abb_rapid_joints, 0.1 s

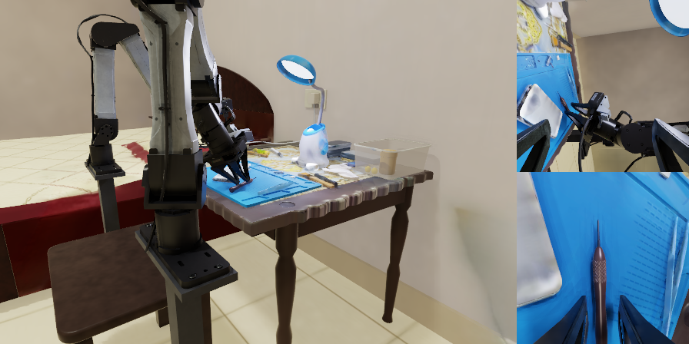R joints 54 94 49 -34 27 22, 234 -115 23, 46 -13 -88, 42 -84 34, 28. L joints -5 95 33 47 71 -68, 316 120 149, 22 -97 -9, -10 -11 99, 86. Camera -151 -736 241, 55 79 -27, 82 -58 0
T_ROB_R: MoveAbsJ [54.3,93.9,49.1,-34.5,26.7,21.8], vmax, fine, tool0;
T_ROB_R: g_MoveTo 28.2;
T_ROB_L: MoveAbsJ [-5.4,94.9,32.6,46.7,71.2,-68.1], vmax, fine, tool0;
T_ROB_L: g_MoveTo 86.2;

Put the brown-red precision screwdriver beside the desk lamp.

T_ROB_R: MoveAbsJ [54.4,96.5,48.4,-34.1,27.0,21.9], vmax, fine, tool0;
T_ROB_L: g_MoveTo 86.3;
